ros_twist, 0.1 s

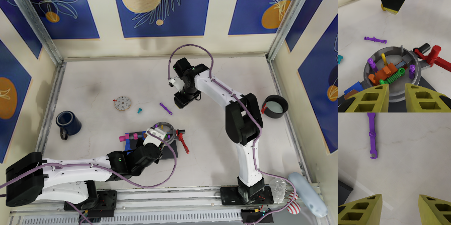R 395 -79 100, 16 14 -98, 65 -76 0, 35. L 200 35 139, 77 -39 -51, -51 -86 -10, 15. Camera -175 -7 977, 51 0 -86, -3 -100 -1

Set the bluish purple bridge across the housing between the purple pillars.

right_twist: {linear: {x: 0.007, y: 0.072, z: -0.038}, angular: {x: 0.00, y: 0.03, z: 0.02}}
right_gripper: {position: 0.036}
left_twist: {linear: {x: -0.070, y: 0.000, z: -0.009}, angular: {x: -0.07, y: -0.13, z: 0.04}}
left_gripper: {position: 0.016}
